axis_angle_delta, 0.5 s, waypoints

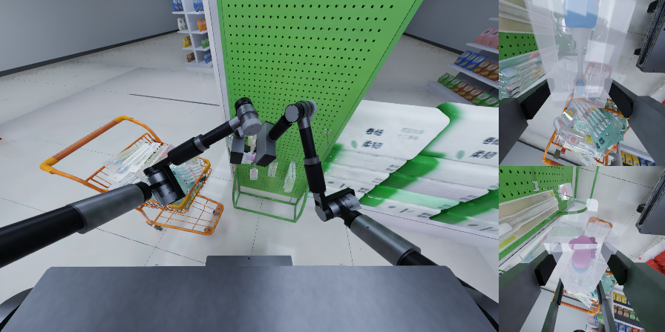R 588 -21 888, 25 36 -90, -97 6 -25, 44. L 596 62 889, 26 16 -95, -96 6 -26, 59. Base. Camera 145 0 1358, 64 0 -77, 0 -100 0

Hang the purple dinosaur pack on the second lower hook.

right gripper: 3.8
left position: -0.2 -0.1 0.7; gripper: 6.4
base: 0.0 0.0 0.0
